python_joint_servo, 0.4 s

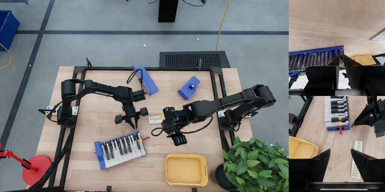R joints 12 88 65 -38 -3 -4, -83 -99 139, -14 46 -88, 96 28 -1, 54. L joints 13 116 69 -34 47 -94, -40 68 46, -69 -26 -68, 27 -96 9, 9. Camera -293 -2 1013, 42 2 -91, 1 -100 -2
right.servo_j([0.203, 1.539, 1.137, -0.671, -0.053, -0.070])
right.gripper.move(0.054)
left.servo_j([0.234, 2.031, 1.206, -0.591, 0.826, -1.649])
left.gripper.move(0.009)

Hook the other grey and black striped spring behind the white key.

right.gripper.move(0.055)
left.servo_j([0.248, 2.100, 1.260, -0.599, 0.924, -1.727])
left.gripper.move(0.000)
